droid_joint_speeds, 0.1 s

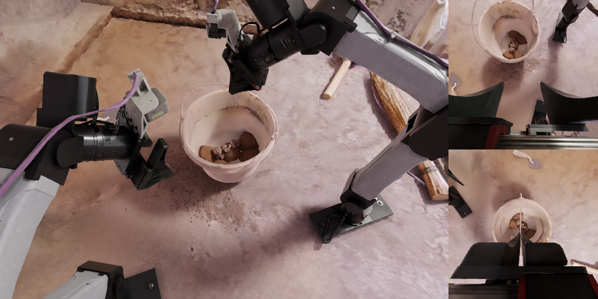R joints 39 82 96 -58 -11 -12, 259 -65 310, 43 60 -68, 83 -56 3, 2. L joints -29 56 70 -61 36 31, 157 126 280, 21 -79 -58, -97 -26 1, 87. Camera -210 120 771, 56 -20 -81, -34 -94 0

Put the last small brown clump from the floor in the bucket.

[-0.05, -0.03, -0.26, 0.22, 0.00, 0.00, 1.00, 0.00, 0.00, 0.00, 0.00, 0.00, 0.00, 0.00]
